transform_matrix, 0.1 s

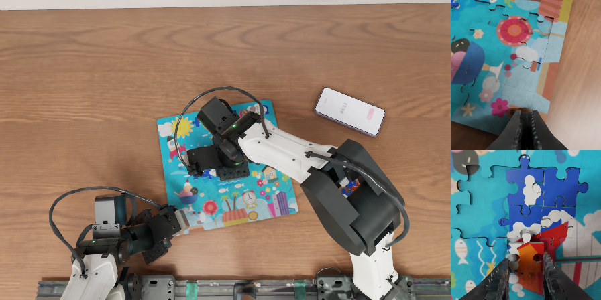R 285 48 26, 2 20 -98, 98 19 6, 26. L 138 157 20, 28 -60 -75, -90 -43 1, 0. Camera 27 30 890, 33 1 -95, 0 -100 -2
right matrix: -0.196 0.980 0.018 0.285 0.961 0.188 0.205 0.048 0.197 0.058 -0.979 0.026; gripper: 0.026
left matrix: 0.331 -0.901 0.281 0.138 -0.673 -0.434 -0.599 0.157 0.661 0.009 -0.750 0.020; gripper: 0.000

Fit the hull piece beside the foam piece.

right matrix: -0.190 0.982 0.018 0.284 0.962 0.182 0.201 0.048 0.194 0.056 -0.979 0.023; gripper: 0.023
left matrix: 0.369 -0.896 0.247 0.128 -0.700 -0.443 -0.561 0.162 0.612 0.034 -0.790 0.010
